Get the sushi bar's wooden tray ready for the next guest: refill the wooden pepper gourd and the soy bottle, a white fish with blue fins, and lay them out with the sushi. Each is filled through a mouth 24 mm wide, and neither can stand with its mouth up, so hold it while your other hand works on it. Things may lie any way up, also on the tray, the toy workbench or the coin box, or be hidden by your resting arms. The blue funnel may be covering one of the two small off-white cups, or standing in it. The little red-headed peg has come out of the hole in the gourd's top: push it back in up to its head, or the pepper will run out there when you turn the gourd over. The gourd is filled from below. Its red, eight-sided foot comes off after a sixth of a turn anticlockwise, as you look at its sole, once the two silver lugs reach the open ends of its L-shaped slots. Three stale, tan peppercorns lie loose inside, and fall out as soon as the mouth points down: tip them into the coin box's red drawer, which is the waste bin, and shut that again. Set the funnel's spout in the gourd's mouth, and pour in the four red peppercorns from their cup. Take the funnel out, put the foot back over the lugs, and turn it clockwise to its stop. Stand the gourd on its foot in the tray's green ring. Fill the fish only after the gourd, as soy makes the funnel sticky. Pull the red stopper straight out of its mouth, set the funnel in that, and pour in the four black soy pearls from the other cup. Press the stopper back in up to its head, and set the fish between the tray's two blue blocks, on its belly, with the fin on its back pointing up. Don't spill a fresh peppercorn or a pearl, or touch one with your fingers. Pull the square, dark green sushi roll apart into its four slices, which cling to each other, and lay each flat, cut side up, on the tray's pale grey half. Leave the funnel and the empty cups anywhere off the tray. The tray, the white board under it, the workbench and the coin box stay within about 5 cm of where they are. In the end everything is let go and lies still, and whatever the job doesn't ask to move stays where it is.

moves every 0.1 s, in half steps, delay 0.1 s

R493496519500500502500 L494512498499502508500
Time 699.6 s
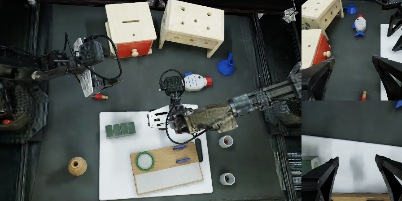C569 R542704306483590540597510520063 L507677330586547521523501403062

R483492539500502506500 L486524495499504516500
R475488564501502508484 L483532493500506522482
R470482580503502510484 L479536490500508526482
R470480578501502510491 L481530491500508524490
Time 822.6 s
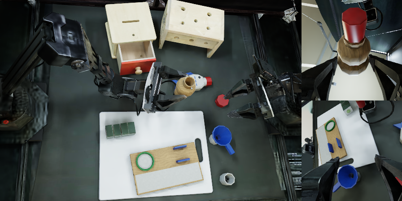C569 R587681310417554483509543590062 L553659321581442490517507598052

R520538530511496455500
R520540530509498455500
R520540528507498454500
R522542528506500452500
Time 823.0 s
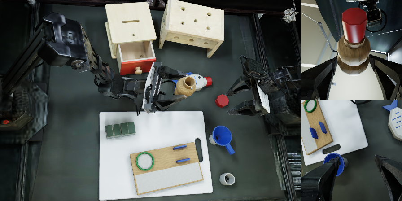C569 R592687316435574485517534593062 L553659321581442490517507598052

R520540528506502452500
R520540526508502452500
R520540526507504454500
R518536525507504458500
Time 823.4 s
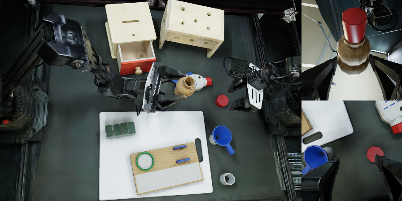C569 R596694321458590490527523594062 L553659321581442490517507598052

R511524517504502470500
R509520515504502476500
R507518513504504476500
R507516513504504478500
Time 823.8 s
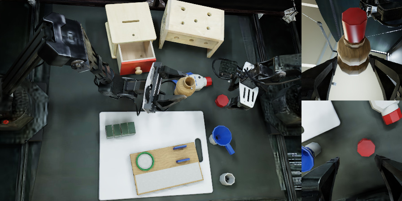C569 R599698324476597494532514594062 L553659321581442490517507598052

R505516510504502480500
R503512508503502486500
R502510506501502488500
R504510506501502486500
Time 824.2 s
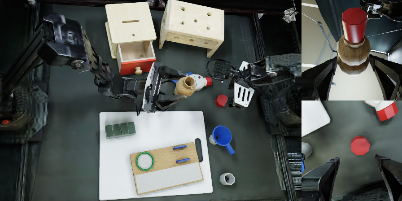C569 R601700326486599497535508593062 L553659321581442490517507598052

R504510506501502486500
R504508506503502488500
R500506502501502492500
hold
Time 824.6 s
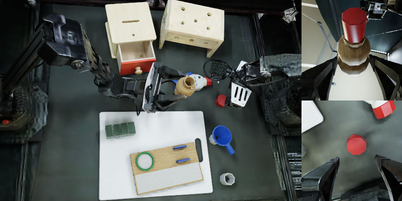C569 R602702328493600499537504593062 L553659321581442490517507598052

hold
hold
hold
hold
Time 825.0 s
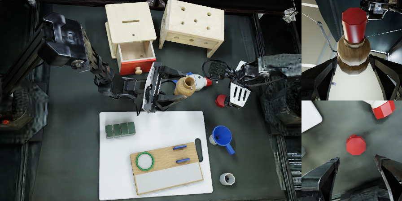C569 R601702328494600499537503593062 L553659321581442490517507598052

hold
hold
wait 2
R500524500 L506506504500496506490
R504548500500502500500 L513510509501494512490
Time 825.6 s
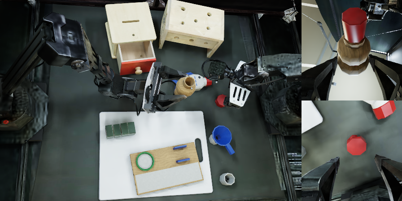C569 R601702328494600499537503593062 L553659321581442491516507598052

R506556500 L525522516504490524490
R510552501 L532524523506488531490
R510542501 L536528527507486537490
R510534501 L536530533507484537490
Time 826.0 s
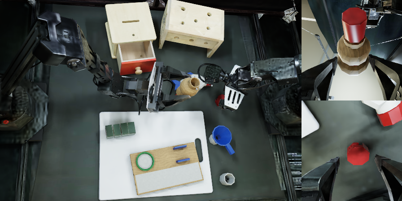C569 R600710328493600499538504593062 L558664323589455494511507599052

R508522499 L537530535507484537490
R510512499 L538530531505486537490
R512508499 L532518527506488529490
R512506499 L526508524504490520490
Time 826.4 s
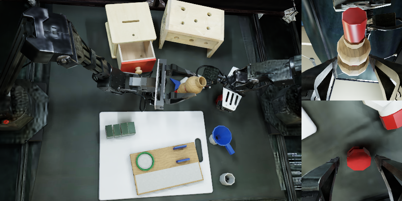C569 R600713328493600499538504593062 L564672328598478500501505600052

R510506501 L515498513503494510490
R514506499 L509490509
R508504501500502498469 L506488504
R506502500500502498469 L506484504
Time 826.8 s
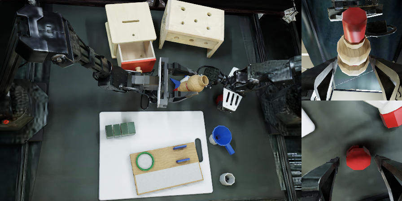C569 R601714327494600499538504592056 L565675330599486503497504600052

R502502500500500500481 L506482502
R502500500500500500490 L506484502
R502500500500500500489 L502490502
R500500500500500500489 L502492502
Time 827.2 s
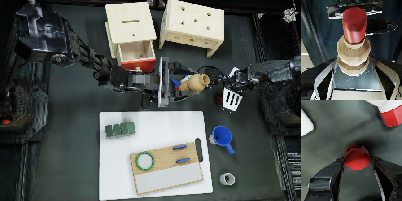C569 R601714327494600499539503592042 L566673330599485503497503600052

R500500500 L502496500
hold
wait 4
R502472500
R502446500
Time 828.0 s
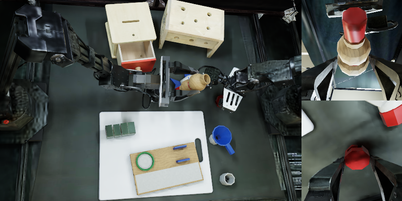C569 R602713327495600499539503592042 L566673330599485504497503600052

R488428505501504510490
R471424508502506520490
R463418511502510526490
R461414511502512528490
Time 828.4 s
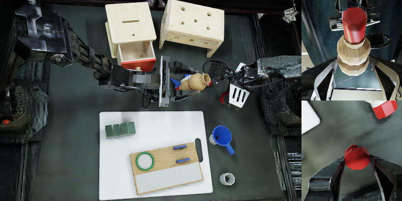C569 R601704328490600499540505591042 L566672330599485504497503600052

R459410513502514528490
R467434510502510520490
R469434508501510518490
R465424505500514520490
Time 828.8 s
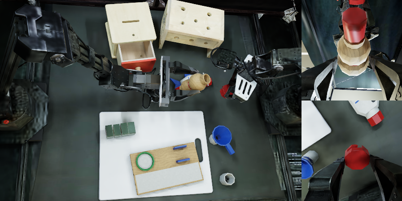C569 R597693329478598501546509589042 L566672330599485504497503600052

R459410509500516524490
R469432508501510518490
R468432504499512516490
R464424503497516516490
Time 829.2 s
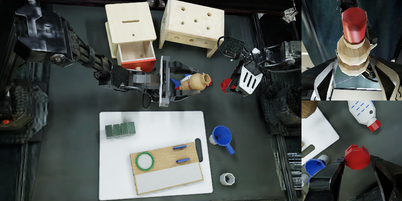C569 R593682329470595502551514585042 L566672330599485504497503600052

R458408501496518520490
R468432500499512516490
R468434498497514514490
R460424493495516516490
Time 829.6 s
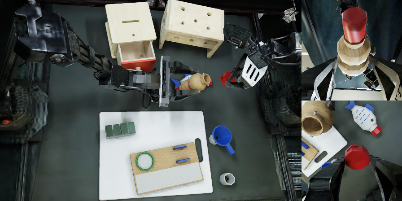C569 R588672329464593504559520578042 L566672330599485504497503600052

R453412486493518517490
R465438487495510514490
R463444487495508514490
R457448487495510514490
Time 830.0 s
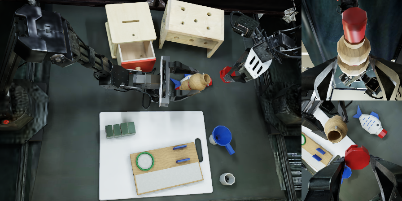C569 R583662328457590504565527571042 L566672330599485504497503600052

R457446485495510516490
R465458487495506512490
R471480492497502508490
R472498494500500506490
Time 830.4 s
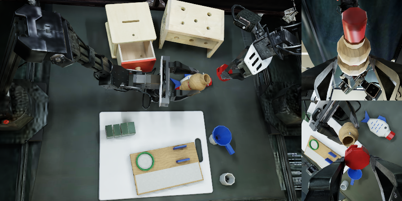C569 R578657326453588504567533566042 L566672330599485504497503600052

R474504496500500506490
R478506496
R484502495
R488506495
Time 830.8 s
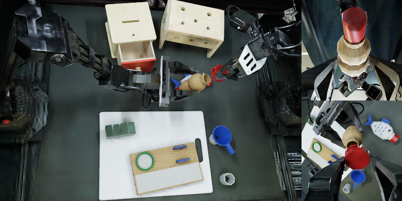C569 R574658326451587504567535565042 L566672330599485504497503600052

R488508495
R488510495
R488510497
R490506495
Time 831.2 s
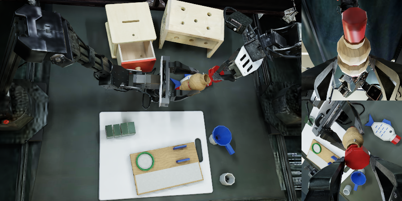C569 R573660326451587504567535565042 L566672330599485504497503600052

R492500495
R494498496
R496498496
R496498496
R496496496
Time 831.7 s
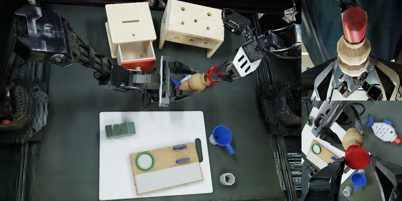C569 R572661325451587504567535565042 L566672330599485504497503600052

R498498498
R498496498
hold
hold
R498496500
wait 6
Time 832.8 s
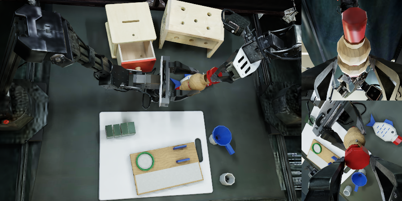C569 R572661325450587503567536565042 L566672330599485504497503600052

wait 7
R498502500
R498506500
R496510500502498500490
R494512500
R494516500
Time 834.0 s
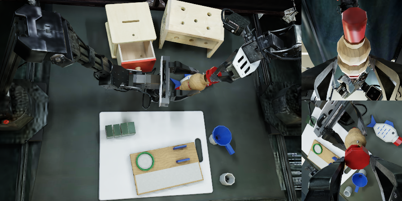C569 R571661325449586504566536566042 L566672330599485504497503600052

R496520498
R498520498
R500518498
R502514500
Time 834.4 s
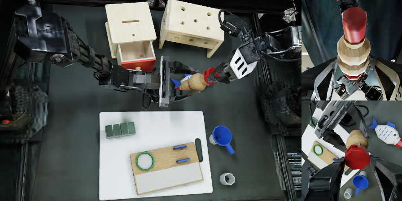C569 R570662325449586504566536566042 L566672330599485504497503600052

R506514500
R504512500
R504512500
R504512500
R504512500
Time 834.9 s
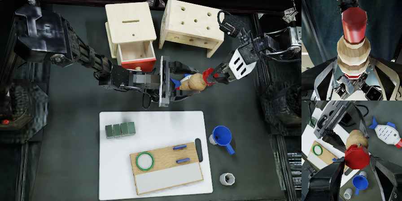C569 R570663325449586504566536566042 L566672330599485504497503600052

R500510500
R498506502
R498506500
R500506500
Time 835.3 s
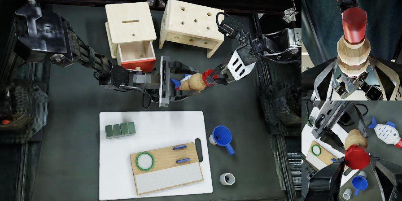C569 R570664325450586504566535566042 L566672330599485504497503600052

R498506500
R498506502
R496510500
R496510500
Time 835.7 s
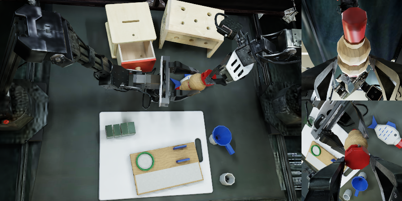C569 R570665325450586504566535566042 L566672330599485504497503600052

R494510500
R496510500
R496508500
R496508500
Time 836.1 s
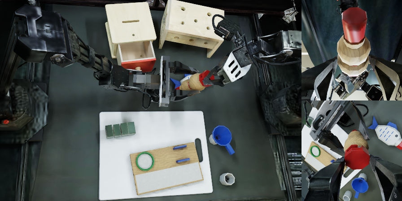C569 R569667325450586504566535566042 L566672330599485504497503600052

R498504502
hold
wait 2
R500500500490522499490
R498500500478546500490
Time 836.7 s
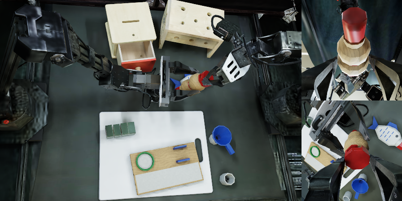C569 R568667325450587504567536564042 L566673330599485504497503600052

R498500500470558502490
R500502498470560502490
R500500500468562502490
R500500500468562502490
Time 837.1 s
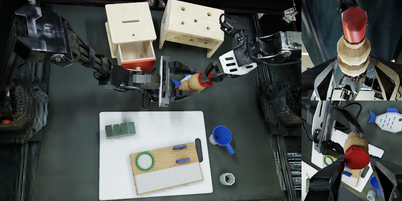C569 R568667324452587507584545530042 L566673330599485504497503600052

R498498500468562504490
R498498500468562504490
R500500500474550502490
R498498500482536503490
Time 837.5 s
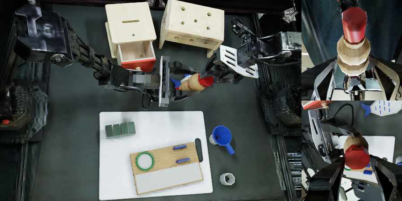C569 R567667323453588508587547486042 L566673330599485503497503600052

R498496500486528503490
R498498500486526503490
R498498500492516501490
R498498500496508502490
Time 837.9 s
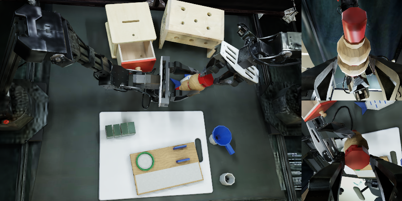C569 R567667322454589509583546468042 L566673330599485503497503600052

R498498500496506502490
R498496500496506502490
R498498500496506502490
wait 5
R496496500498506502490
L500498502
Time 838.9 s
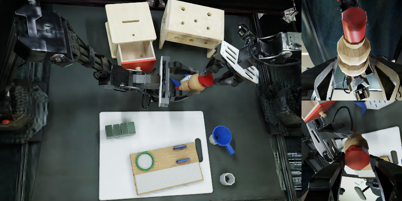C569 R567667322454589509582546467042 L566673330599485503497503600052

R496496500
hold
hold
R498498500496504502519
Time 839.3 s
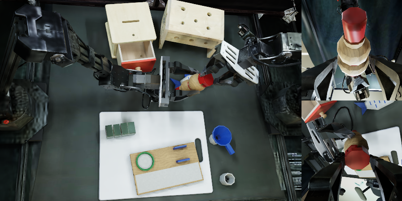C569 R567667322454589509582546466042 L566673330599485503497503600052

R498496500496504502519
R498498500498502500514
L500504496
L500504498
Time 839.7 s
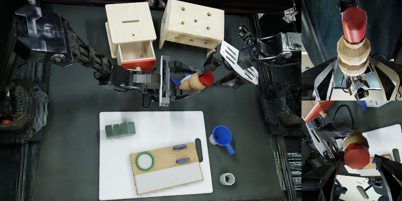C569 R566666322454588508581546464060 L566672331599484504496503600052

R500496504 L500504496
hold
hold
hold
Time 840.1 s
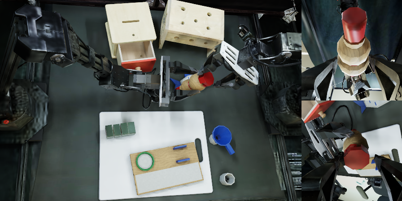C569 R566666322454589508582545464060 L566672330599485504497503600052

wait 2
R510480499
R520460498
R518466499
R508478499
R502490500
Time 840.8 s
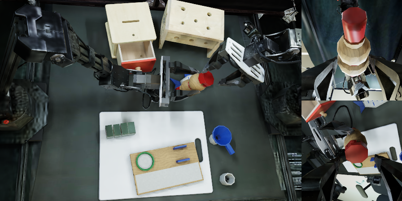C569 R568663322455589508582545464060 L566672330599485504497503600052

R502492500
R502494500
R502494500
R502494498
hold
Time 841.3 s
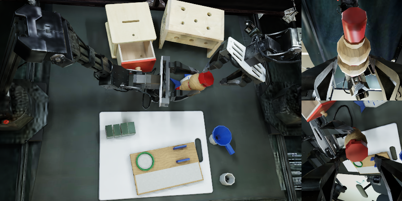C569 R569662322455589508582545464060 L566672330599485504497503600052

hold
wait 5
R510482501
R520462500
R512478503498508496500 L488508495503502508490
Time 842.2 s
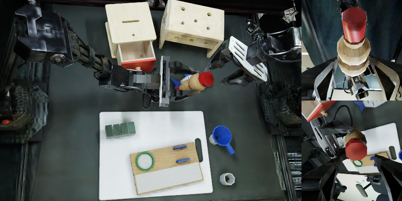C569 R570660322455589508582545464060 L566672330599485504497503600052

R500508506499514492500 L477516484507504515490
R489536511499524484495 L460530475514508527490
R483554515498532478495 L448542470521510536490
R481562513498534474500 L444544468525510538490
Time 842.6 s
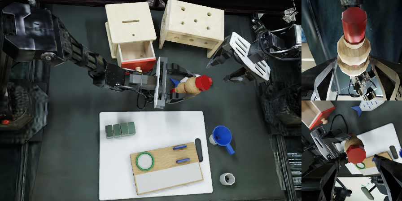C569 R570660324461591512579540454057 L563674327600495499500497600052

R481564515498534474500 L442542470527510536490
R481566513498534474500 L446538470529510534490
R481562513498536474500 L448538470531512534490
R481564513498536472500 L452536466534514533490
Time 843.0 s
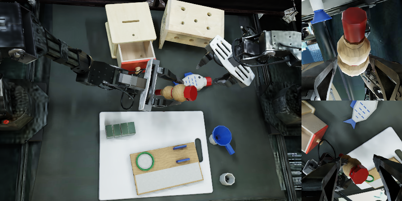C569 R565671327478596518571528436056 L554679322599515495508481598052

R481562513498536474500 L454536466536514531490
R483562513498536474500 L456534467536514529490
R485562517498536474500 L456534469538516527490
R487564517498536472500 L460528471538516525490
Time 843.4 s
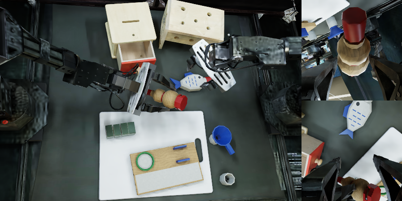C569 R561681329497598519558517421056 L548682317594532493520462590052

R484560521498538474500 L462530475538516527490
R484560521496540474500 L466526475540516525490
R485558517496540474500 L466526475540516523490
R487558519496540474500 L470524476540516523490
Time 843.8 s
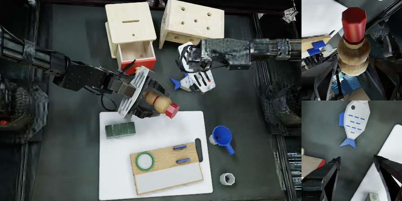C569 R556692333516597516541508409056 L543683312589545494533445577052

R487558517496540474500 L472522476538516523490
R491548513498532478500 L476518478541518521490
R493538512497526482500 L480514478541518519490
R496520504499516490500 L482512479543518519490
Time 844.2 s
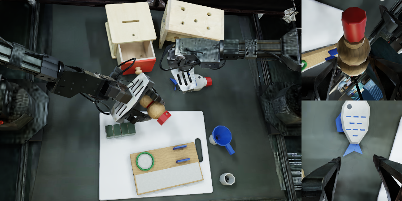C569 R553702336533594510521503402056 L538685308582557498547434559052

R502508502498508494500 L482512479543520517490
R504500500 L484512479543518517490
R504500498 L485510483543518517490
R504500500 L487510481545520519490
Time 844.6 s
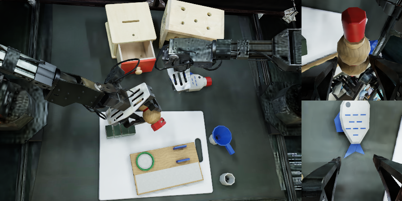C569 R552704337536593508517502402056 L535686303577564504558428537052

R504498500 L485510481545518519490
R506500500 L487510481543518519490
L487516481545518519490
L489518481545518519490
